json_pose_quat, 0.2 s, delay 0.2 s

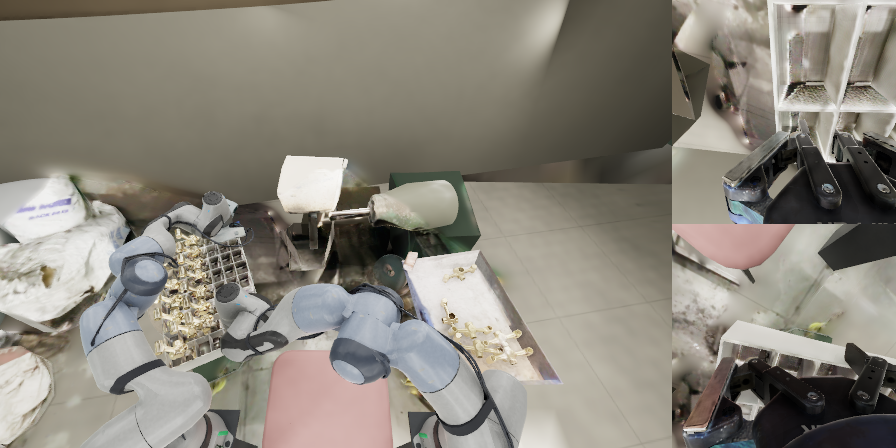R 296 303 551, -7 8 -99, -65 75 10, 88. L 792 479 540, 23 13 -96, -42 91 3, 24. Camera -77 -28 1672, 64 0 -77, 1 -100 1
{"right": {"position": [0.296, 0.303, 0.551], "rotation": [0.017, 0.350, -0.935, -0.049], "gripper": 0.088}, "left": {"position": [0.792, 0.479, 0.540], "rotation": [0.125, -0.213, 0.968, 0.042], "gripper": 0.024}}

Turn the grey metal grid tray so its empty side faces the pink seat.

{"right": {"position": [0.277, 0.332, 0.568], "rotation": [0.017, 0.284, -0.956, -0.073]}, "left": {"position": [0.798, 0.441, 0.545], "rotation": [0.133, -0.190, 0.973, 0.021], "gripper": 0.023}}
